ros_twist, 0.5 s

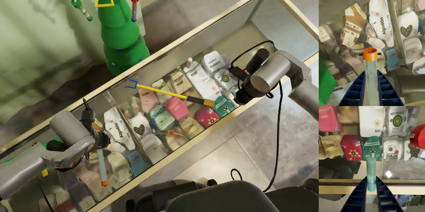R 353 -359 14, 0 0 -100, 36 -93 0, 17. L 322 242 15, 0 1 -100, -4 -100 -1, 22. Camera 186 31 910, 25 -6 -97, -25 -97 0

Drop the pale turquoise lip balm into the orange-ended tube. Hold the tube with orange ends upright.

right_twist: {linear: {x: -0.001, y: 0.011, z: 0.046}, angular: {x: 0.04, y: 0.04, z: -0.06}}
right_gripper: {position: 0.000}
left_twist: {linear: {x: 0.000, y: 0.000, z: 0.000}, angular: {x: 0.00, y: 0.00, z: 0.00}}
left_gripper: {position: 0.000}
